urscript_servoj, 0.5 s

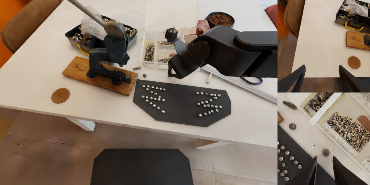R joints -73 40 93 -123 -76 -47 61, 500 -102 42, 30 23 -93, 61 -80 0, 30. L joints -31 -57 54 123 77 -3 -72, 410 450 179, 73 -13 -67, -17 -99 1, 64. Torso joints 140. Base. Camera 218 23 383, 50 0 -87, 0 -100 0
servoj([-1.2782, 0.6978, 1.6264, -2.1501, -1.3320, -0.8179, 1.0714]) # right
rq_move(180) # right
servoj([-0.5423, -1.0013, 0.9441, 2.1501, 1.3368, -0.0473, -1.2516]) # left
rq_move(91) # left
set_torso([0.140])
set_base([0.000, 0.000, 0.0000])

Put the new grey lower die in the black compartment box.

servoj([-1.2598, 0.6978, 1.6181, -2.1441, -1.3275, -0.8137, 1.0737]) # right
rq_move(176) # right
